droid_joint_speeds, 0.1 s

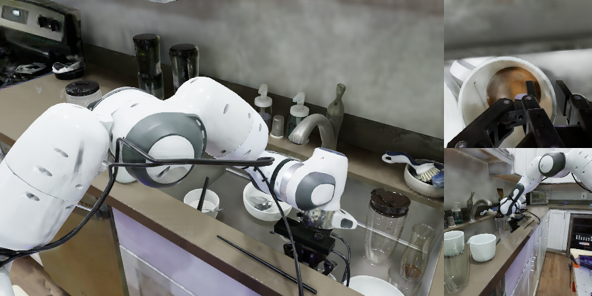R joints -18 45 -7 -91 -9 119 -13, 545 -288 -141, -35 -8 -93, 5 99 -10, 28. Camera -41 -471 623, 68 50 -53, 60 -80 0

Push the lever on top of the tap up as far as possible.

[0.00, 0.00, 0.00, 0.01, 0.00, -0.02, 0.00, 0.63]
